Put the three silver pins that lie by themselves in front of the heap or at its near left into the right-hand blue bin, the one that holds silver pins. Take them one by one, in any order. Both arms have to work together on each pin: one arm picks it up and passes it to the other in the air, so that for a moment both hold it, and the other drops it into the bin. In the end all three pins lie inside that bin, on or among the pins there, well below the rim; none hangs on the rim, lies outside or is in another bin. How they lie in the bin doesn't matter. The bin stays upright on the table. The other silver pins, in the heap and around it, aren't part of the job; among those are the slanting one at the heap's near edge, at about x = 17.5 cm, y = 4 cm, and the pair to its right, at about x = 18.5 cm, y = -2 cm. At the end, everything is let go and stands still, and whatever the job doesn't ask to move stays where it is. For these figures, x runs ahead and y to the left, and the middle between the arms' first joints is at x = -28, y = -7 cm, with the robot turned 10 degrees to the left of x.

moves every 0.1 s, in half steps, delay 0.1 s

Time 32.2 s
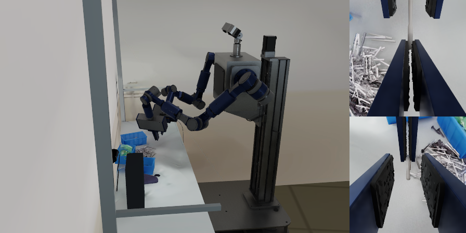C521 R475695693475564427405500533020e538680793 L472699687516587547594500467002e521651621

R499504494500500500483
R498502498500500500485
hold
hold
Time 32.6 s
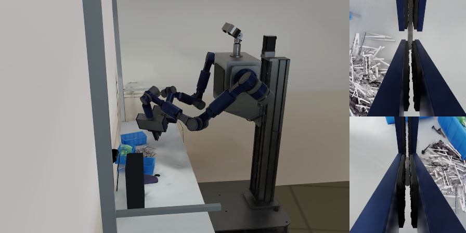C521 R474695691475564427406500533003e538680792 L472699687516587547594500467002e521651621

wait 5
L502500500500500500514
L500500500500500500509
R499488514502500498499 L498500496
R497476528504500498499 L497500490
